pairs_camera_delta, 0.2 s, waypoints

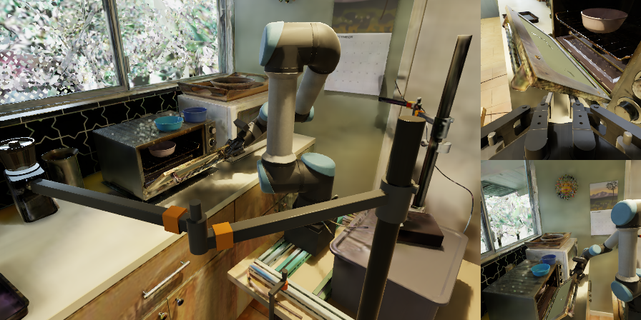R -72 -16 1256, -75 65 -15, -47 -37 80, 22. Camera 642, 0 -91 -42

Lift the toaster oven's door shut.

position x=-12 y=-20 z=-2 rotation rx=+0.4 ry=+3.4 rz=+1.7 grip=+1
